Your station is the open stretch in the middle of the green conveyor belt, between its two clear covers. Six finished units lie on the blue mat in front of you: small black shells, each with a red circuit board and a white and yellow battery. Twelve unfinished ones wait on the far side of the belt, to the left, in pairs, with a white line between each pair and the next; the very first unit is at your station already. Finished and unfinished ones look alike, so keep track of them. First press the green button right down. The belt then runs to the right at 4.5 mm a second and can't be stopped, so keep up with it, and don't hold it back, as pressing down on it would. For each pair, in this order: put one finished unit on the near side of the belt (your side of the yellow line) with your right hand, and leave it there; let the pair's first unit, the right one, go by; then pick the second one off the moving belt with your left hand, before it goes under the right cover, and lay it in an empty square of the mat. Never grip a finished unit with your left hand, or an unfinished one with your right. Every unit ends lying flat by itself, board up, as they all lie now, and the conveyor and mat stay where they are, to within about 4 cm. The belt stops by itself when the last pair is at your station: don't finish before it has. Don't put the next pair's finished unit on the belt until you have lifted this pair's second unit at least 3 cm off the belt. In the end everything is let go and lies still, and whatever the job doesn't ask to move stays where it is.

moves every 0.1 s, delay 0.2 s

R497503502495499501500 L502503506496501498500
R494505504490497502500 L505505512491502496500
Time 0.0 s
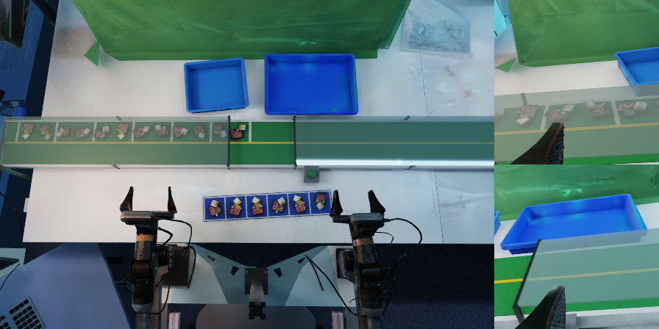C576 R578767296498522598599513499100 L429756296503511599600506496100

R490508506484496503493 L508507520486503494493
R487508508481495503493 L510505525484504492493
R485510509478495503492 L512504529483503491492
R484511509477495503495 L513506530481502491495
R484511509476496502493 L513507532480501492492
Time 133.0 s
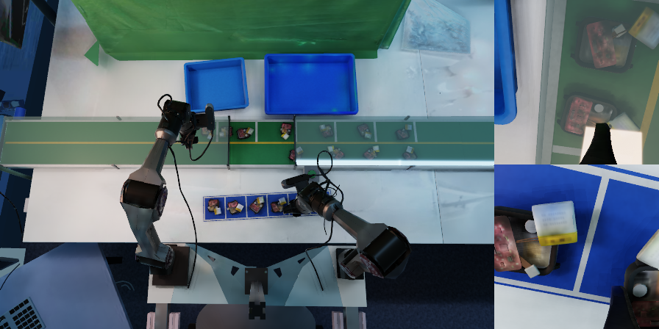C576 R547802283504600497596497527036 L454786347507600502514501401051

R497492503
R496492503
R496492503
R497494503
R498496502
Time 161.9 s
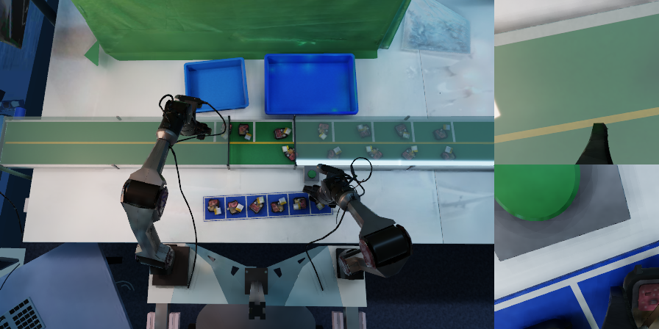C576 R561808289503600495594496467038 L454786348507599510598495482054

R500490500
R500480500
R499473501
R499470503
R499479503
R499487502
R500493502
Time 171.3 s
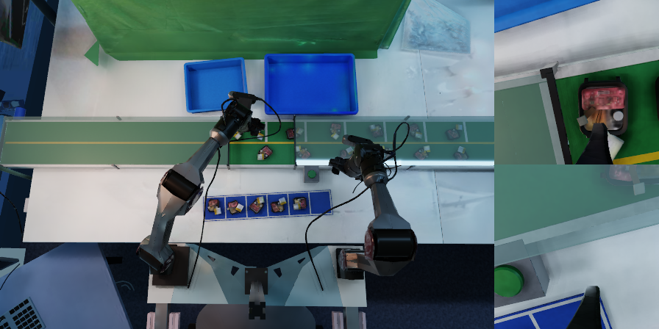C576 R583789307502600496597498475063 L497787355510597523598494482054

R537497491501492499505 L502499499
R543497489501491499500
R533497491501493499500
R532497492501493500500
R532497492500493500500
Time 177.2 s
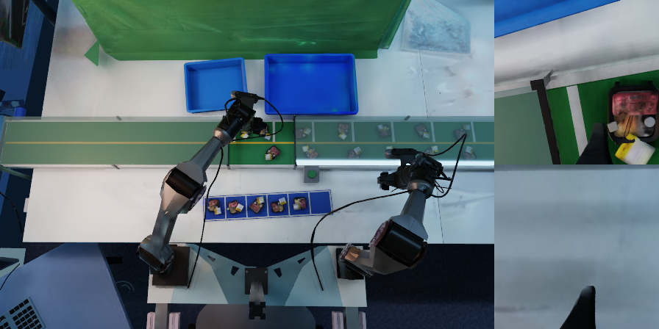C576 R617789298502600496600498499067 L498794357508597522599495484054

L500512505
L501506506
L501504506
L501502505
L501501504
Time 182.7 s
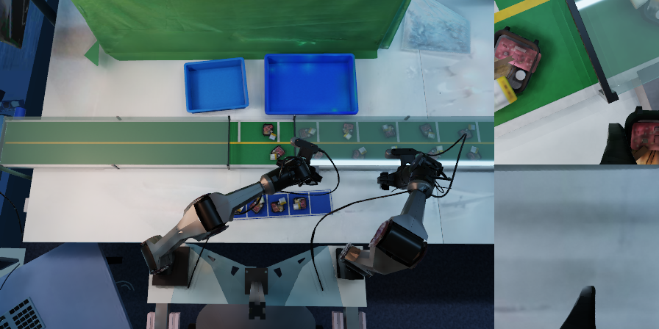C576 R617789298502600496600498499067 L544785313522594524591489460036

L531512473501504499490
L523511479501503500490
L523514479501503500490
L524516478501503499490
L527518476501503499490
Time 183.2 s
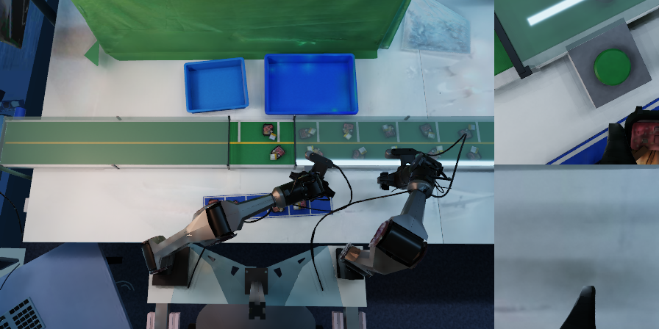C576 R617789298502600496600498499067 L555788303525594523588487455036

L521515481
L516518488500502500490
L510521494500501502490
L508523496
L506521496
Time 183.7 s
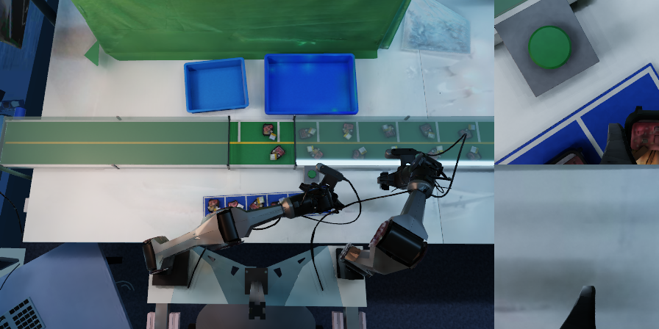C576 R617789298502600496600498499067 L561793297527594522587487452036

L504519497500500502490
L504516499
L504514500500500501490
L503513501
L503513501500500501490
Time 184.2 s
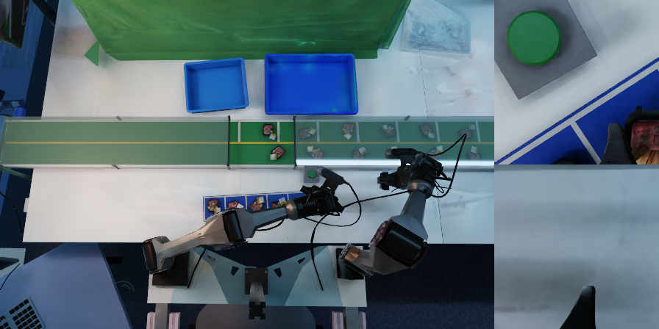C576 R617789298502600496600498499067 L561799295523595521587489452036

L503513500
L503512500
L503511500
L503508501501499500516
L503507501501500500516
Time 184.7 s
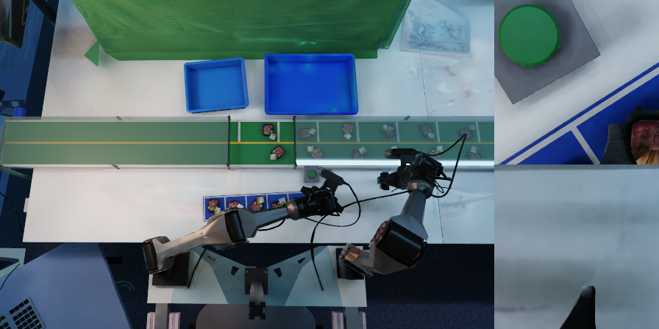C576 R617789298502600496600498499067 L561802295522595521587490452037

L503506501501500500514
L503506501
L503506500
L502505500
L502503500
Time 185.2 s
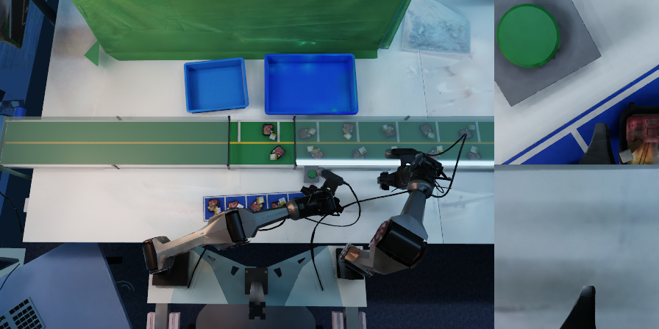C576 R617789298502600496600498499067 L562803295522595521587491452051

L502501500
hold
hold
hold
hold
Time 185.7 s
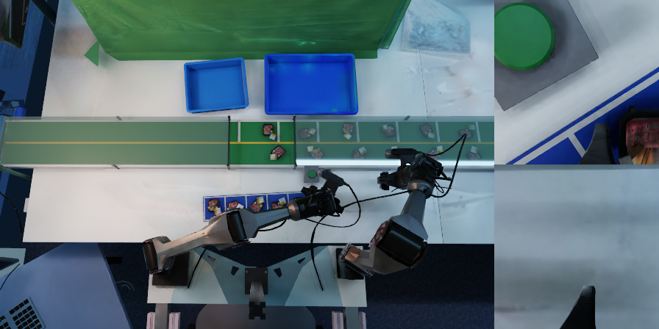C576 R617789298502600496600498499067 L562804295522595522587491452051

L496486498
L493473495500500498500
L477459497499500499500
L462449500497500500500
L455458503497500501500
L452472504496500501500
L452483504496500502500
L467491502497500501500
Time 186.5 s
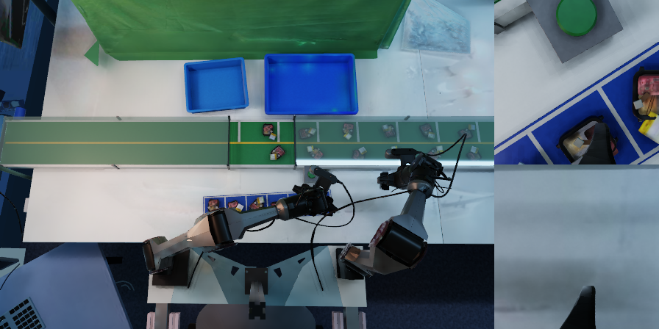C576 R617789298502600496600498499067 L548787295522596520587490452051

L468494501498500501500
L463496500498500502500
L455497500498500503500
L466497501
L466497501498500501500
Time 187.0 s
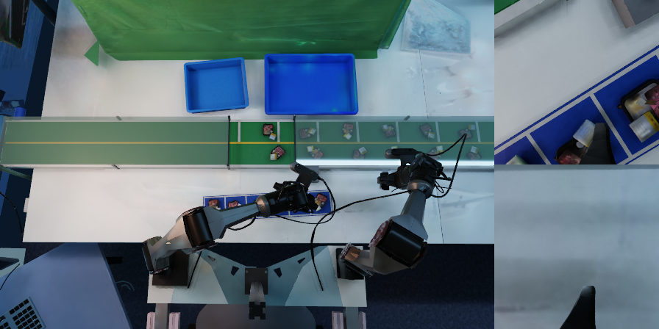C576 R617789298502600496600498499067 L535786295519597518588492453051

L462497500498501501500
L455498500497501502500
L466498501
L465498500498500502500
L462498499
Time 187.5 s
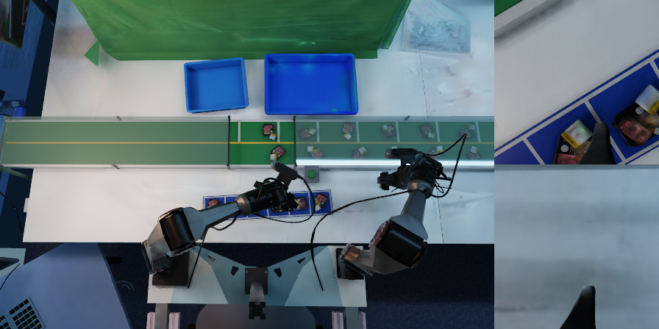C576 R617789298502600496600498499067 L520785296516597516588494453051

L454498499497500502500
L466498500
L465499499497500502500
L461499498497500502500
L454499498497500503500
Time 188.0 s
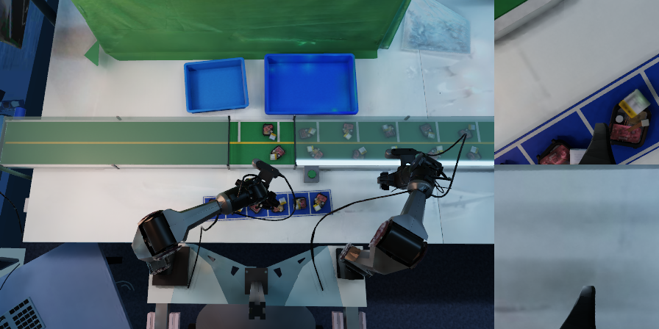C576 R617789298502600496600498499067 L507784296513598514588495453051

L465499499
L465499498
L461500497497500502500
L454500497497500502500
L465500497497500502500
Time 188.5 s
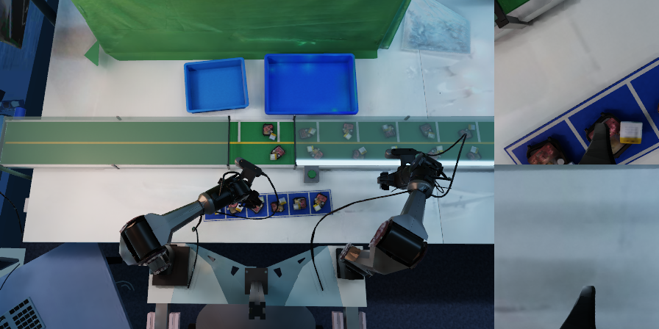C576 R617789298502600496600498499067 L490783297510599513588497453051

L464500496497500502500
L460500495496500502500
L453501495495500503500
L464501495496500502500
L464501494495500502500
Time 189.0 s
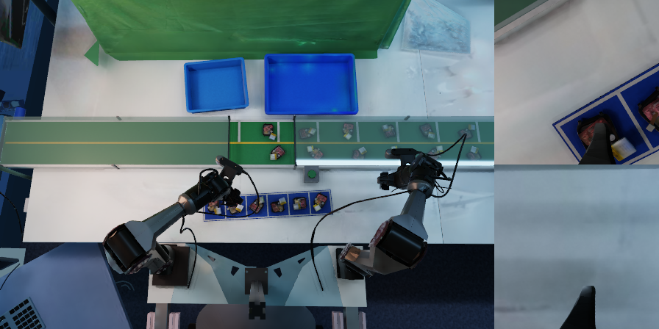C576 R617789298502600496600498499067 L476783298509599511589497454051

L460501493495500502500
L453501493495501503500
L464501492495501502500
L466501492495501502500
L467501492495500501500
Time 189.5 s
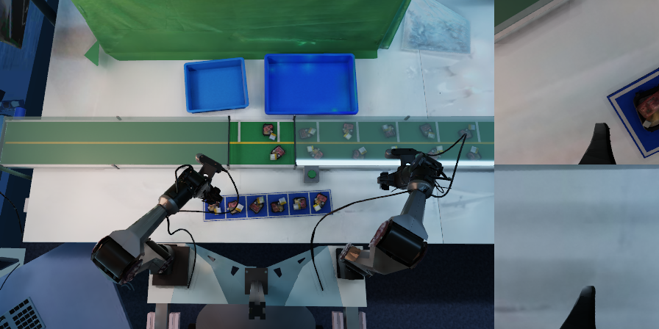C576 R617789298502600496600498499067 L463783299506599508589498454051

L467501491495500501500
L471501491495501500500
L479501491496501500500
L483501491496501500500
L485502491496500500500
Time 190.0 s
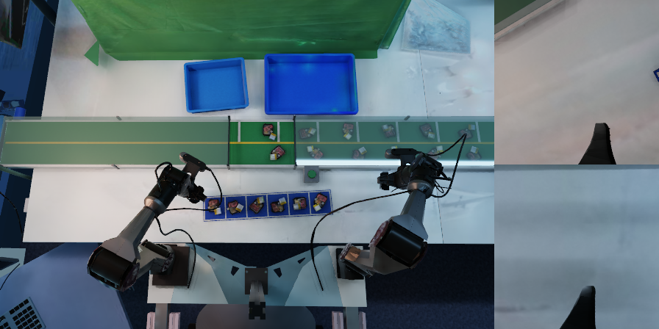C576 R617789298502600496600498499067 L451782299505600506589498453051

L486502491496500500500
L488502491496500500500
L489501491496500499500
L489501491496500499500
L489501491496500499500
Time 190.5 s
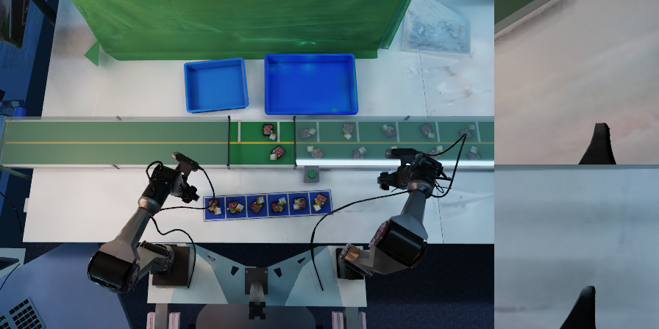C576 R617789298502600496600498499067 L447782299505600505589498454051

L492502491497500499500
L495502491497500499500
L498502491497500499500
L499502492
L499502492
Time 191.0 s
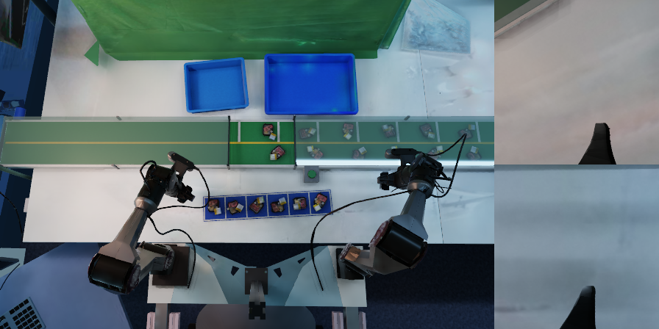C576 R617789298502600496600498499067 L444782299505600504588497453051

L499501492
L499501493
L500501495
L500500497
hold
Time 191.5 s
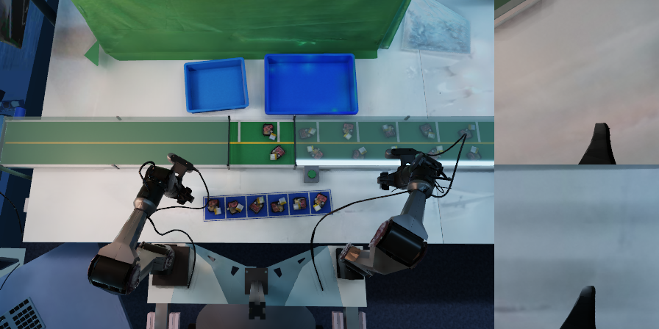C576 R617789298502600496600498499067 L444783297506600502589496454051

hold
hold
hold
hold
hold
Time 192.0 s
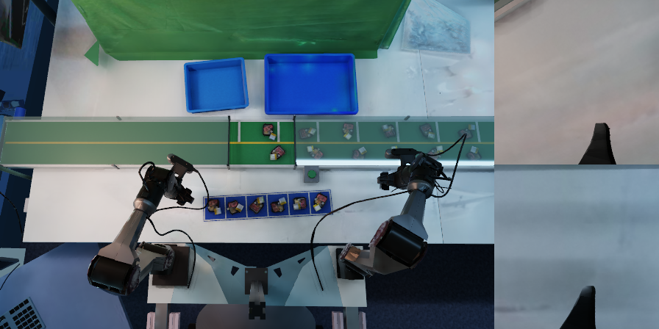C576 R617789298502600496600498499067 L444783297506600501589495454051

hold
hold
hold
hold
hold
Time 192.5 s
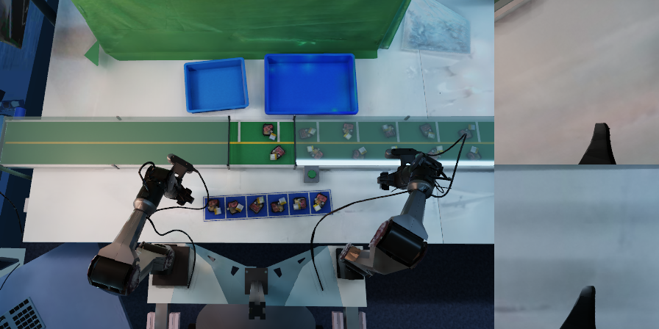C576 R617789298502600496600498499067 L444783297506600501589495454051

hold
hold
hold
hold
hold
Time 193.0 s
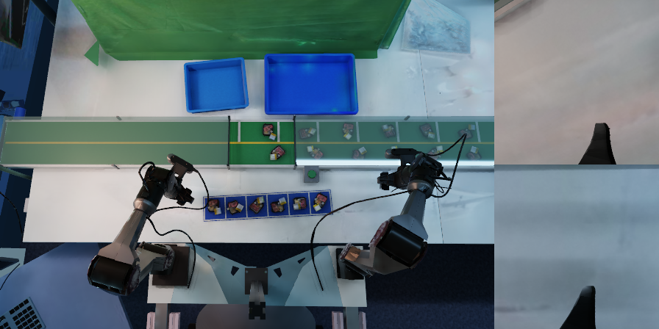C576 R617789298502600496600498499067 L444783297506600501589495454051

done
